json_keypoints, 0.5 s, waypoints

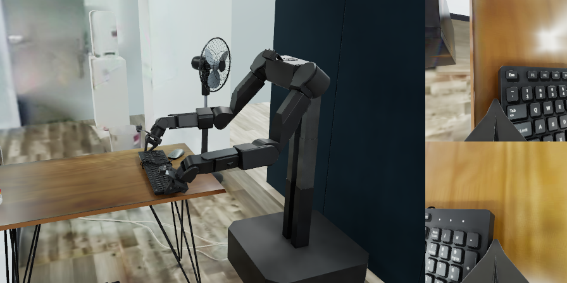R 635 -268 23, 57 28 -77, 5 -95 -31, 0. L 643 189 13, 57 -29 -77, -7 -95 31, 0. Camera 989 1687 795, -32 -88 -34, -94 34 0
{"right": {"points": [566.3, -301.3, 115.7, 634.6, -258.3, 26.3, 635.6, -277.3, 20.1]}, "left": {"points": [575.2, 223.9, 105.5, 642.4, 179.3, 16.1, 643.9, 198.3, 10.0]}}

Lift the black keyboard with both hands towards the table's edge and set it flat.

{"right": {"points": [563.9, -273.8, 160.6, 630.9, -226.6, 72.3, 632.7, -245.5, 65.9]}, "left": {"points": [572.1, 195.3, 155.1, 638.3, 146.2, 67.3, 640.8, 164.9, 60.9]}}
